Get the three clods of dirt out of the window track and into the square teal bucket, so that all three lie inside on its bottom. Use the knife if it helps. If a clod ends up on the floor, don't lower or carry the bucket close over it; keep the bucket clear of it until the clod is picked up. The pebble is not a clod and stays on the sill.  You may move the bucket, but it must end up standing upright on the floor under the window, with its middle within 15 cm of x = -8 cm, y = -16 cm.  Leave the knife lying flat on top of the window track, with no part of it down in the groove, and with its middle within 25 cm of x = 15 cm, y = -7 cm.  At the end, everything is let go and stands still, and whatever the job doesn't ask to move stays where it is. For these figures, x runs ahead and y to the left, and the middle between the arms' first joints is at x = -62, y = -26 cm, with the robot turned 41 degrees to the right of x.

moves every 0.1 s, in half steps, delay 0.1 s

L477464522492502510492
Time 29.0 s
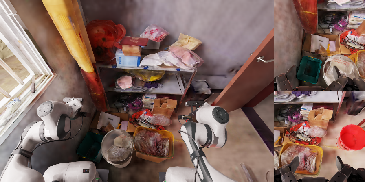C547 R595680356502589546600499498089e578631206 L411683359503589545600498496089e427629211

L456428543483506521492
L435396563475508529485
L424380577467508536492
L417378588463508537485
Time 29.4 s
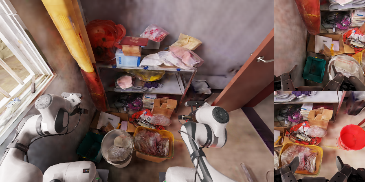C547 R595680356502589546600499498089e578631206 L405671363494591541599509494072e427622219

L416380592461508536492
L412380591461508536485
L411378589461510536492
L409382578465518529481
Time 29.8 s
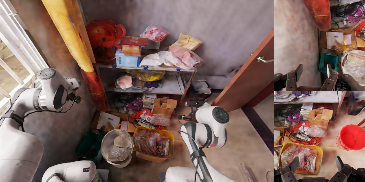C547 R595680356502589546600499498089e578631206 L393654374478594527596526488056e426610238

L411384570469526520488
L409390558472536508475
L406394547473542500484
L401398540476546497470
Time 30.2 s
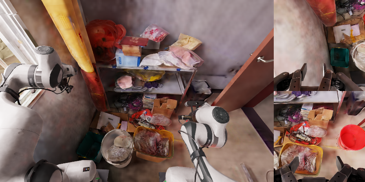C547 R595680356502589546600499498089e578631206 L381639382474595519590531470035e423604255

L405402538477548493479
L415418541478548489474
L421432544480548489483
L442452540483538492487
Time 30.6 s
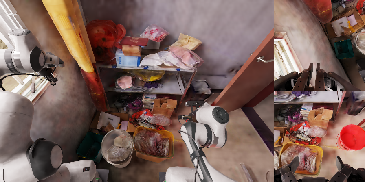C547 R595680356502589546600499498089e578631206 L366627385481597516581525447007e419602269

L454468539493540496493
L464476535502544500500
L465480527507548504500
L460480522513550505500
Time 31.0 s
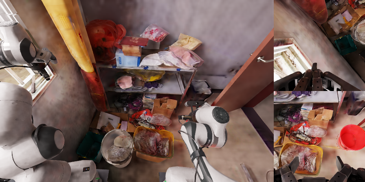C547 R595680356502589546600499498089e578631206 L360624390484597518569524432000e416603277

L458484522515552505500
L459492520517552506500
L459502520517552506500
L459508518517552506500
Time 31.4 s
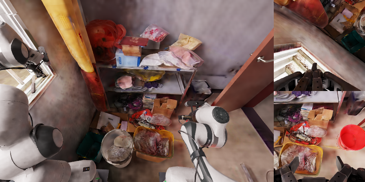C547 R595680356502589546600499498089e578631206 L352622394486595529549532419000e414603277

L462510514517552506500
L462508514517554506500
L466506513517550506500
L471506512515544505500
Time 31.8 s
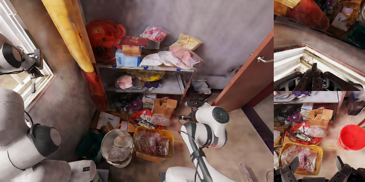C547 R595680356502589546600499498089e578631206 L346624397492592539526539412000e413603276

L477504511513538505500
L486502509509526504500
L488502510507522504500
L489502512507522504500
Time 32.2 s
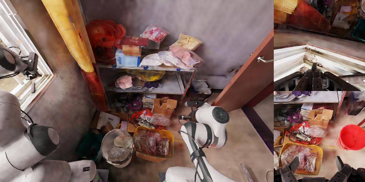C547 R595680356502589546600499498089e578631206 L342625398496590544513544411000e412603276

L486502515507522504500
L482504515507522504500
L480504516507522504500
L483502513506518501500
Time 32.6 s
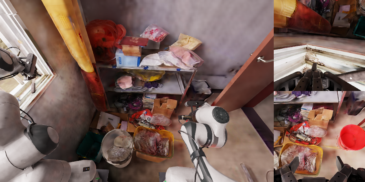C547 R595680356502589546600499498089e578631206 L341625399499588547503547412000e411603276

L487500512504512501500
L492496510503506503500
L496494509
L498492510
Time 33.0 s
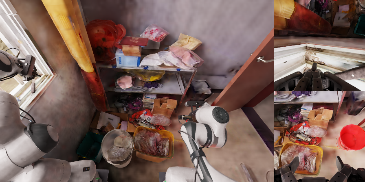C547 R595680356502589546600499498089e578631206 L339626399501588548500548412000e411603277

L498494508
L498494508
L498494508
L498494508
L498494508
L498494508
L500494508
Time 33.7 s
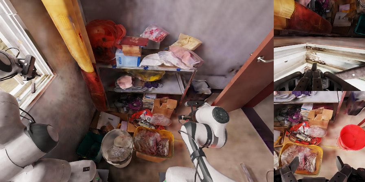C547 R595680356502589546600499498089e578631206 L339626399500588548499548412000e411603277

L501496506
L501496506
L499498504
L499498504
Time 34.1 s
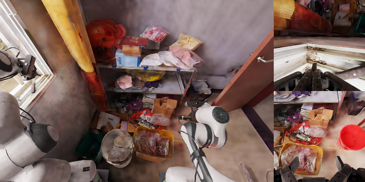C547 R595680356502589546600499498089e578631206 L340625400500587549498549413000e411603277

L499498504
L499498504
L499498504
L499498504
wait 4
